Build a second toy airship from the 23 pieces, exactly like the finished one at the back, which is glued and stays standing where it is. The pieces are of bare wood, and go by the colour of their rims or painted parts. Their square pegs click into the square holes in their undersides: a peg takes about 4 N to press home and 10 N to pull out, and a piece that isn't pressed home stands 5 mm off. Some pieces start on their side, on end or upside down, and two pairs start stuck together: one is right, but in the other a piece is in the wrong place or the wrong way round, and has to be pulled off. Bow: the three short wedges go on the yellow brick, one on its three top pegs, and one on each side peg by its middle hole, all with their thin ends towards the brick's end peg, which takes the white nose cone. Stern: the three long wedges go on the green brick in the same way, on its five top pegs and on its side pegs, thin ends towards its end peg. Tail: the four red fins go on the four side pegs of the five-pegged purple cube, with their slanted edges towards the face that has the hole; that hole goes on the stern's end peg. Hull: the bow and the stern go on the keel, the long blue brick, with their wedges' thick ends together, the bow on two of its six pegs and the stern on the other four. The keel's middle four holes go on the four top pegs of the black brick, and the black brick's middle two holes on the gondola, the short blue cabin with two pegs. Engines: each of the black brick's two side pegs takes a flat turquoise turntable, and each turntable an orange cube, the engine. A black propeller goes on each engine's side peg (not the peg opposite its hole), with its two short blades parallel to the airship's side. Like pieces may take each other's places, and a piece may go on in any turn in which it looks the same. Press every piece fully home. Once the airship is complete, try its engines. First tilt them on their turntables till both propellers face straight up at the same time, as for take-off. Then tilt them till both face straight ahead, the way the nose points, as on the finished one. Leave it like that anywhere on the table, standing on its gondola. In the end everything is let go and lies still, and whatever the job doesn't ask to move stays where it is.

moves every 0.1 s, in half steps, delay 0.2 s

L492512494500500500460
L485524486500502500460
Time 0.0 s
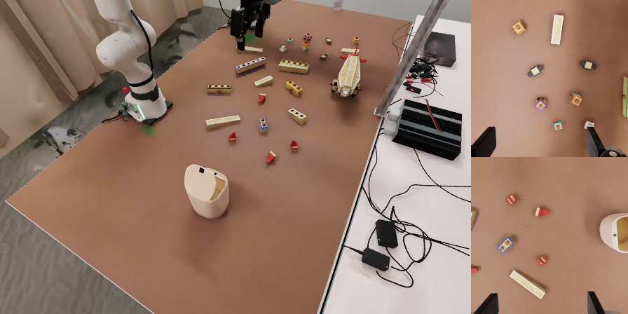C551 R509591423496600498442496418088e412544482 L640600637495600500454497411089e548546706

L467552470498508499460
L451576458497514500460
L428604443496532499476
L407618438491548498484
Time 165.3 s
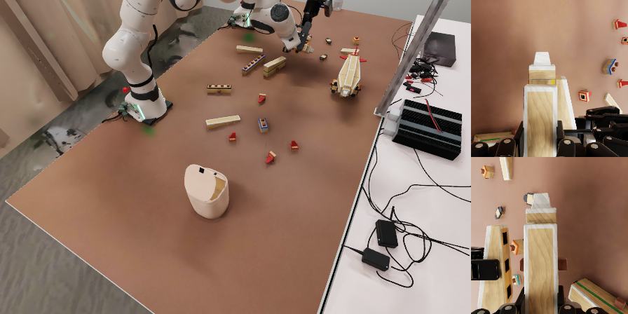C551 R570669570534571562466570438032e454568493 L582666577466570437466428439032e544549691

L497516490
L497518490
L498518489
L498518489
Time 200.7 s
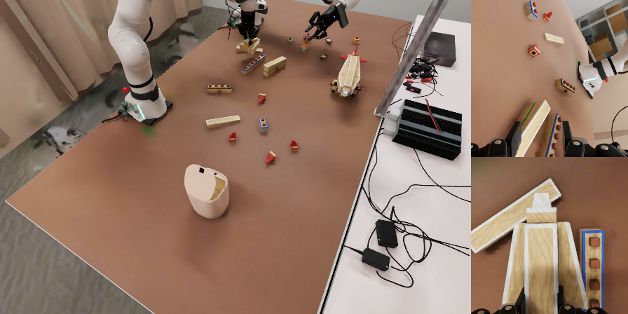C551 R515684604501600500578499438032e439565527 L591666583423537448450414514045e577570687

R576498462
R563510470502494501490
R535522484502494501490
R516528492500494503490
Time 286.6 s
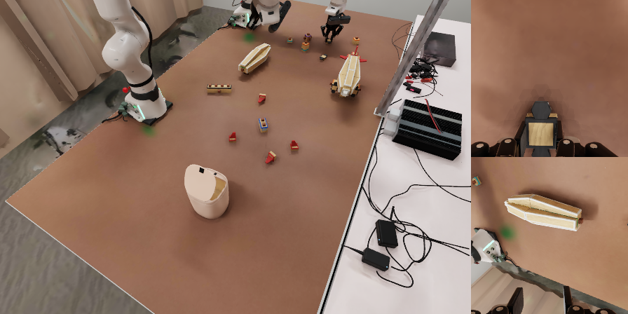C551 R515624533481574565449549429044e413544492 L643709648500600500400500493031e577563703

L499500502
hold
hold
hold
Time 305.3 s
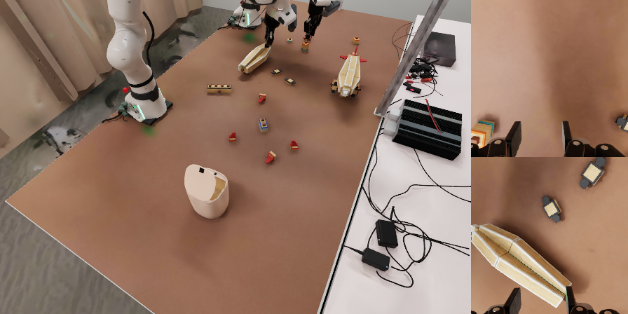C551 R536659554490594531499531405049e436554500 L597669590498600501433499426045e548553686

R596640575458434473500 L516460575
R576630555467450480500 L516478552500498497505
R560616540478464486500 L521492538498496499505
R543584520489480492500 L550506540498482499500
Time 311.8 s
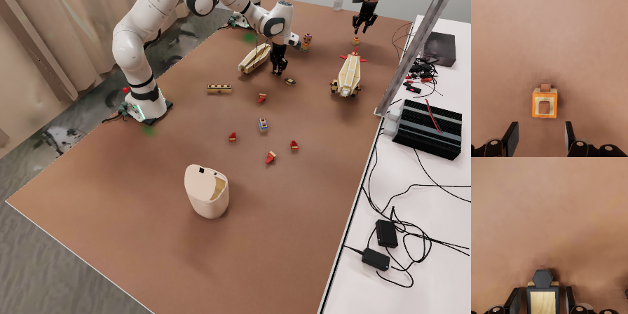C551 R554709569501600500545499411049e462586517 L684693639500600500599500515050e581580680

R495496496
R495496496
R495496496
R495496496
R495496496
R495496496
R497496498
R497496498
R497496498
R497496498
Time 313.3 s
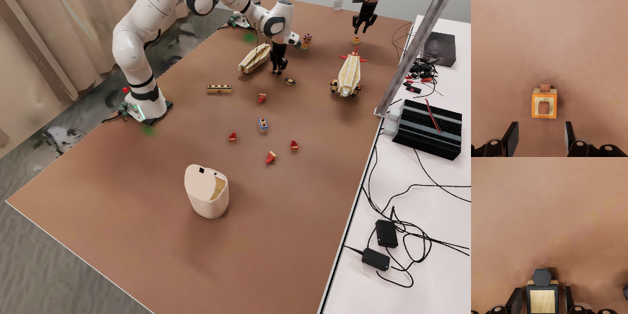C551 R554708569501600499544499410039e462586517 L685693639500600500599500514050e581580680

R497502500502500501469 L496516515
R497502500502500501469 L497516510
L499526504
L500536500
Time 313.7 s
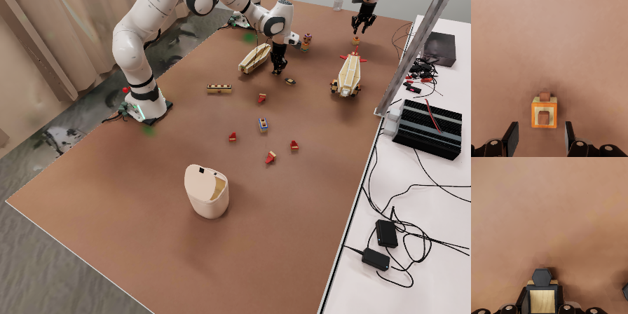C551 R554708568501600499544499410031e462586517 L684695642499600500599501513050e581580681

L501548498
L502558497
L504560498
L507558498
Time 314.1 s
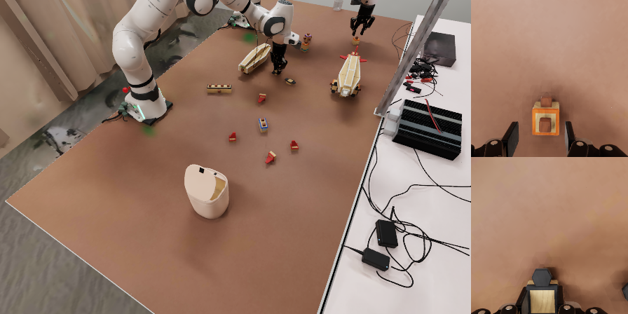C551 R554708568501600499544499410031e462586517 L683699642499600500599501513050e582581681

L507548498
R496502502 L507536498
R496502502 L508524496
L509514494
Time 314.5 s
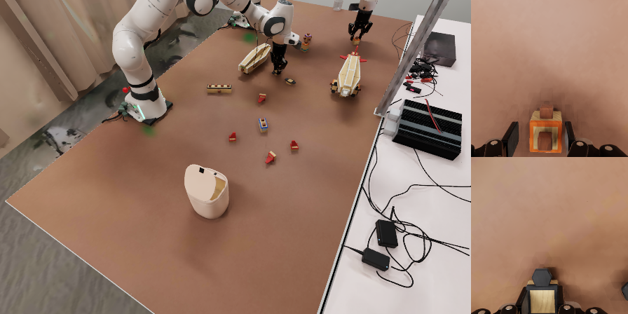C551 R554708568501600499544499410031e462586517 L683706643499600500599501513050e583584680

L509508494
L509508494
L509508494
L509508494
L508508496
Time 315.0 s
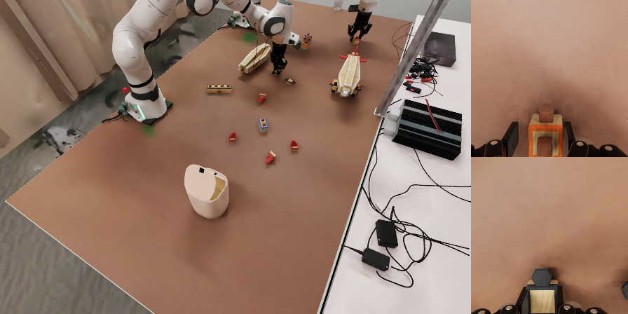C551 R553708568501600499544499410031e462585517 L683707643499600500599501513050e584585679

L507508498
L504504498
L504502498
L504498498
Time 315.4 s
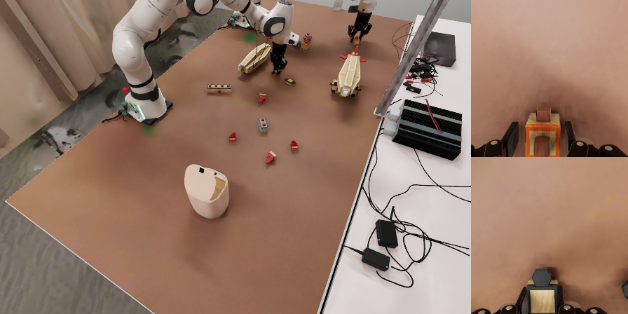C551 R553708568500600500544499410031e462585517 L684708642500600500599500513050e584586679

L504498498
hold
hold
hold
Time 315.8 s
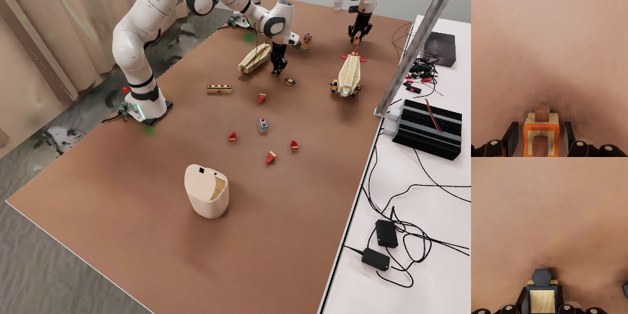C551 R553708568500600500544500410031e462585517 L684708642500600500599500513050e584586679

hold
hold
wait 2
R502486501 L497498500502500501460
R502470501 L497498500502500501460
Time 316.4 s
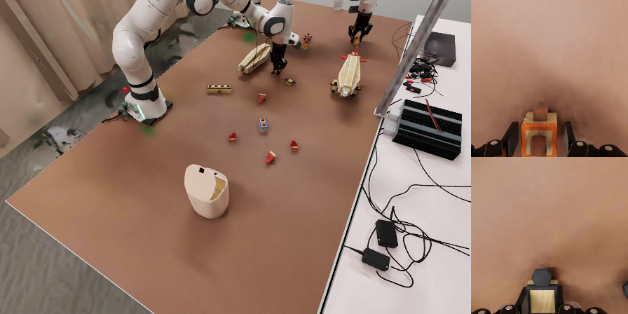C551 R553708568500600500544500410031e462585517 L684708642500600500599500512050e584586679

R503430500501500498490 L497498500502500501460
R508390493504500498490 L497500500502500501468
R519356474528494486490 L499500502500500500469
R526336455552490477490 L499500502500500500469
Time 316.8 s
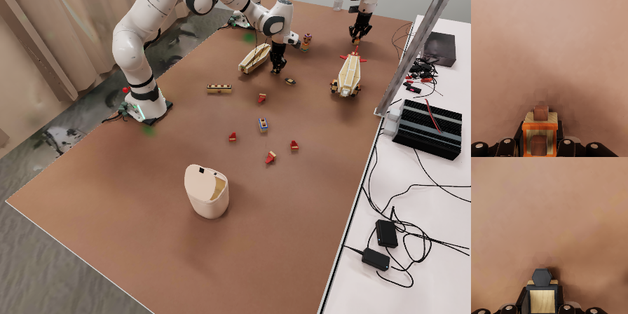C551 R553706570500600502544501410031e461583516 L684708642500600500599500512032e584586679

R532340431567486468490 L499482502
R529354412570488463490 L499464502
R528374413569488462490 L496422499500502500490
R530386427566490462490 L492384501501504498490
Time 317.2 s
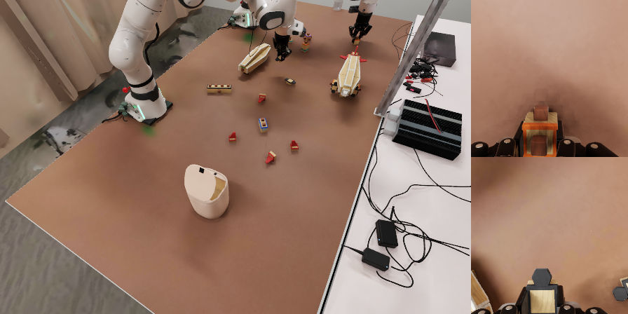C551 R558685568510594531550523416031e456572503 L684708642500600500599500512032e584586679

R542392447568490459490 L465356494496528492490
R556392459574490455490 L438342486495552484490
R574422495564492461490 L408364483497572478490
R586450525555496466490 L386394479496584472490
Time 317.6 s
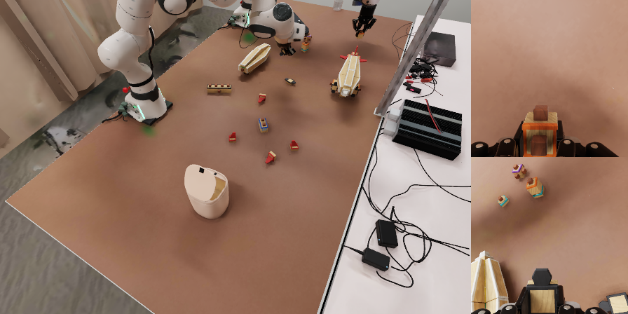C551 R560669557523573564561540432031e450567479 L685694638502600496600498505032e581580681

R584482545538500479490 L374424475497588468490
R577496558527502488490 L370442477498590466490
R567496548516504492490 L368452476500592463490
R562490531509504494490 L368454473503592460490
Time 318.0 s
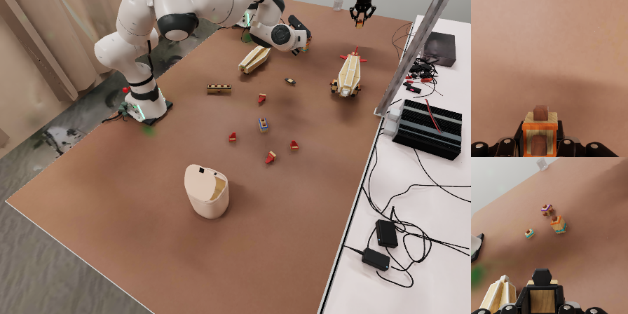C551 R564664559528553580570546445031e453576463 L675678631512599489592485465032e569564687

R555482514505504494490 L367456470507590458490
R550478500504504495490 L364456468508590456490
R547480490504504495490 L362458464510588453490
R544484488504504495490 L363460462512588451490
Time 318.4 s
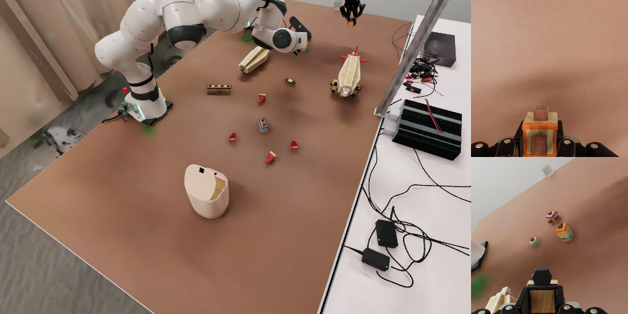C551 R567666565529549582570547447031e457582463 L660672624524595481562470428032e558554693

R543486490502504497490 L366466462512584451490
R542486491502504497490 L369468462513580452490
R539488492 L382472467511570458490
R528492496 L395476474509558464490
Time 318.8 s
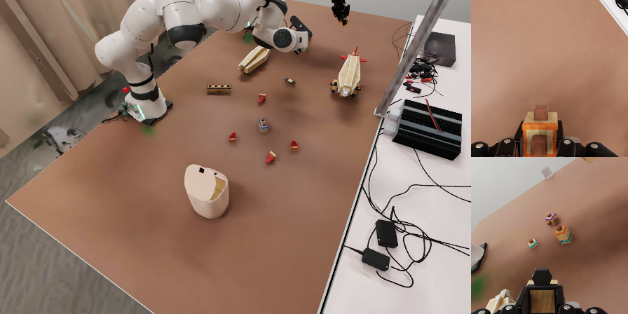C551 R568665565530549582570547446031e457582464 L644668615536589474517466407032e550549697

R517496500 L405478476507548470490
R507498500 L412480477506542475490
L412482474506542475490
R496500499 L413482470506542475490
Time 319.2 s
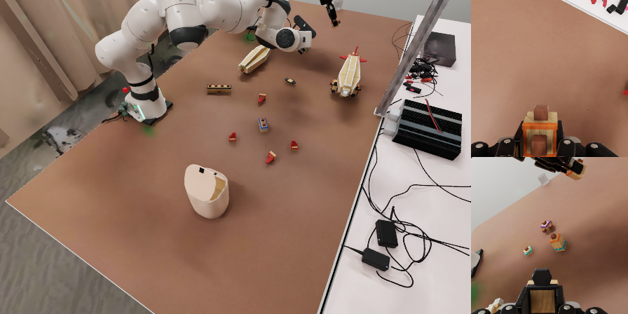C551 R573664564532548582570546446031e458583464 L633667610545584469482475405032e545547699

R494500498 L410482463509544472490
R494500498 L408480456511548468490
R494500498 L400482447517554460490
R494500498 L390484443522560451490
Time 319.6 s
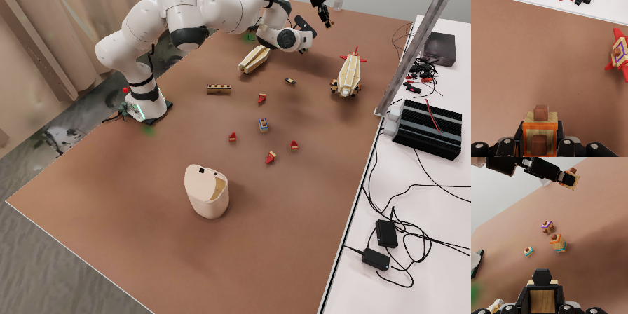C551 R573664564532548582570546446031e459584464 L623666606550579465459485410032e543546699

R495500496 L381486438526564445490
R495500496 L374488435529566442490
R497498498 L374494438533564440490
R496498499 L376500449537564438490
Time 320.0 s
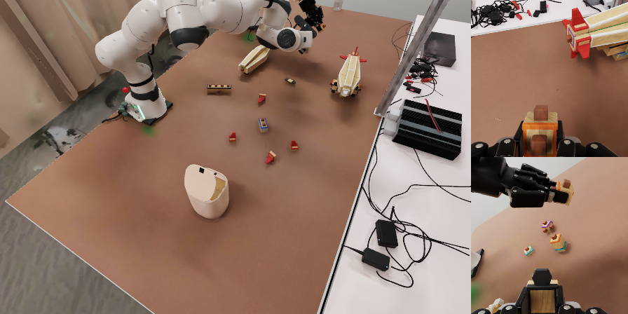C551 R573664564531548582570546446031e459584464 L611665597558570459434511426032e539546698

R497498498 L376510455541562436490
R497498498 L379520454544560435490
R497498498 L382538447542552441490
R497498498 L386554439537544448490
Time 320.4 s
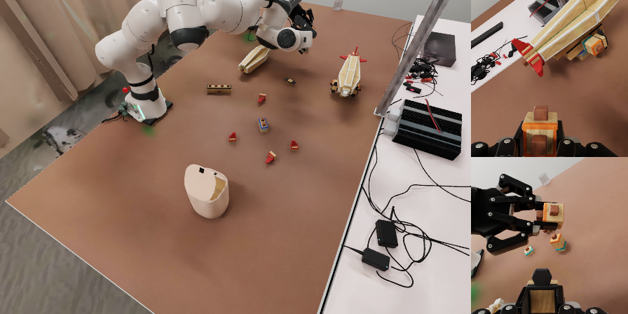C551 R573664564531548582570547446031e459584464 L595664585567557452426547453032e534546694

R497498498 L411554446526532465490
R497498498 L436546452517520480490
R497498498 L463526462510512493490
R497498498 L478508473506508499490
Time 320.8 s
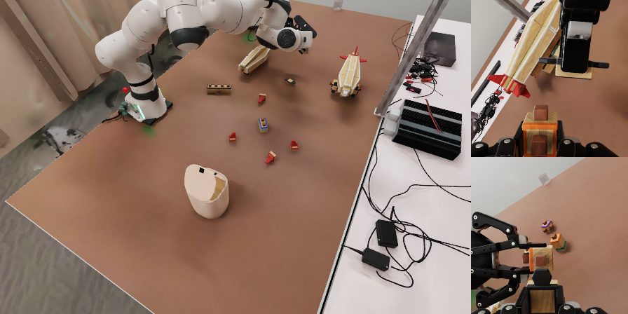C551 R573664564531548582570547446031e459584464 L581669577571547448434572476032e529549687

R497498498 L482500487504504501490
R496500499 L481502498
R496500499 L479506504503504502490
R496500499 L478510509503504502490
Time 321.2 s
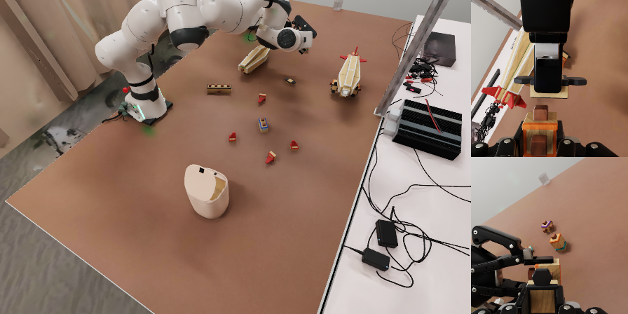C551 R573664564531548582570547446031e459584464 L580670572571546447436574479032e528551682

R496500499 L478510509503504502490
R496500499 L478510509503504502490
R496498499 L478510509503504502490
L481510508502504504490
L487508510
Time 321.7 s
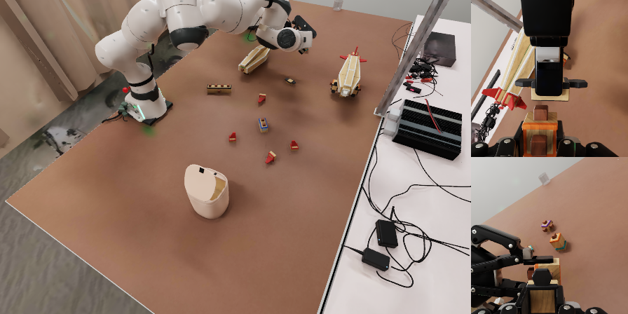C551 R573664564531548582570547446031e458584464 L579670572571546447436574479032e528551682

L494504508
L498498506
L500496503
L502494501
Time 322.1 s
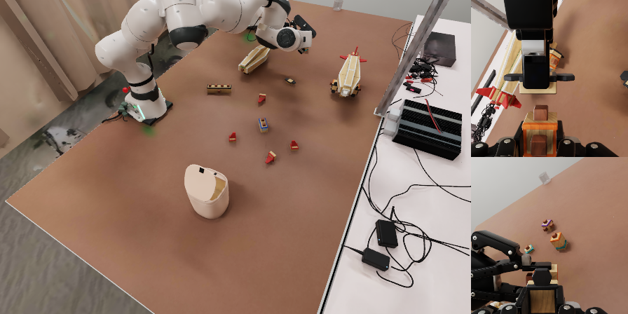C551 R572664564531548582570546446031e458583464 L577672572570548447435574481032e528551682

L502494501
L502492501
L502492501
L503494502
L503496502
L503498502
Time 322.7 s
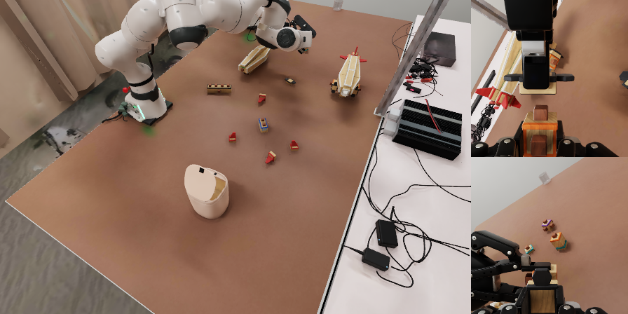C551 R572664564531548582570546446031e458583464 L577671572570548446435574481032e528551682

hold
hold
hold
hold
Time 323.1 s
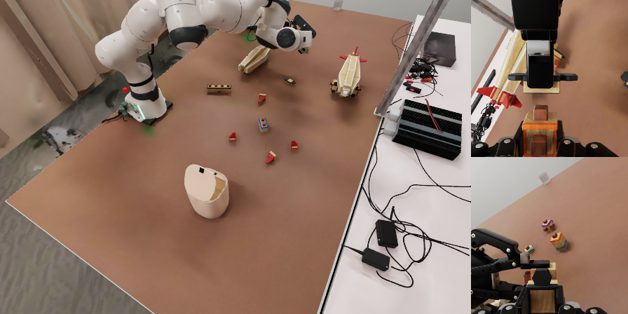C551 R572664564531548582570546446031e458583464 L577671573570548446435573481032e528551683

hold
R504502505
R503502510
R503502512
R505504514
R505506514
R508508513
R508510513
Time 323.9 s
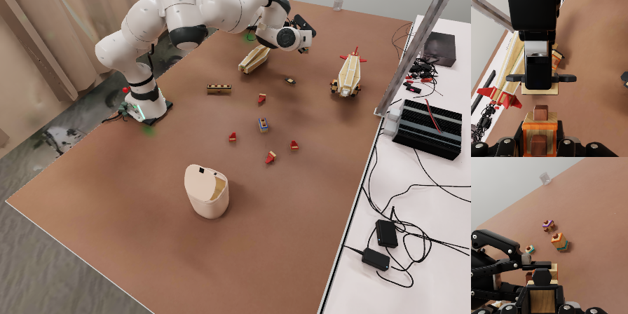C551 R572663565531548582570547446031e458583464 L577671573570548446435573481032e528550683

R508510513
R509510512
R510512513
R512512511
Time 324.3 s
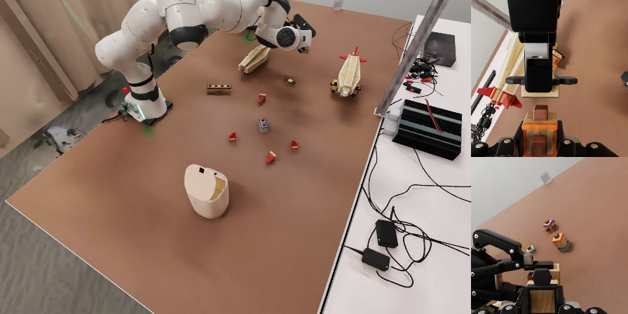C551 R572663565531548582570547447031e458583465 L577671573570548446435573481032e528550683

R512512511
R513512510
R513512510
R513514510
R513512510
R514510508
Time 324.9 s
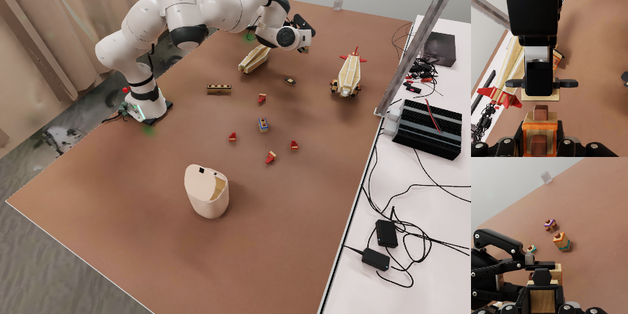C551 R572664566530548582570547446031e459583465 L577671573570548446435573481032e528550683

R514504505
R513500502
R509500502
R504500501
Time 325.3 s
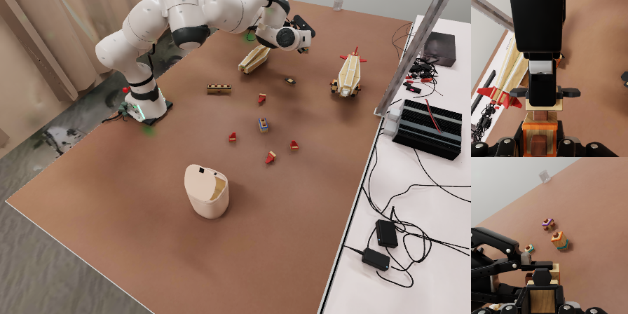C551 R573665567531549582570546446031e460584466 L577671573570548446435573481032e528550683

R500500503
R500502507
R498504509
R498504509
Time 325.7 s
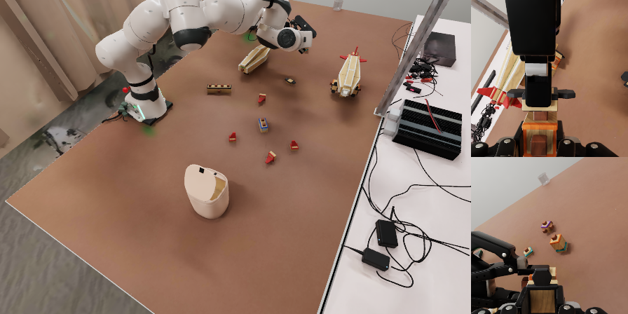C551 R574665567532548582570547446031e460585466 L577671573570548446435573481032e528550683

R497502508
R498502506
R498502506 L497500498
R498502506 L497500498
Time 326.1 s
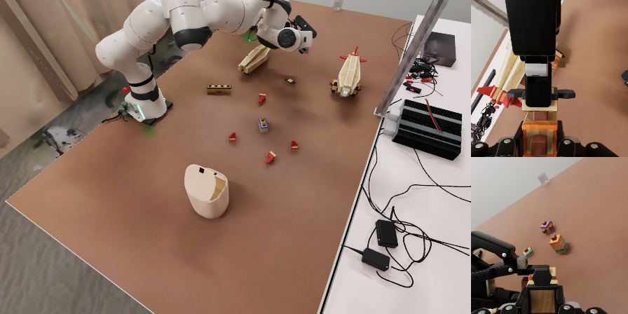C551 R574666568532548582570547446031e461585467 L578671573570548446435573481032e528550683

R498502506 L497500498
R496500505 L498498496
R496500505 L498498496
R498500503 L498498496
R498500503 L498498496
R498500503 L498498496
R498500503 L498498496
R498500503 L498498496
R498500503 L498498496
R498500503 L498498496
R498500503 L498498496
R495496494 L498498496
R494490485 L498498496
R489486474 L498498496
R485480464503500502490 L498498496
R483478462 L498498496
R483480462
R483486470 L500504503
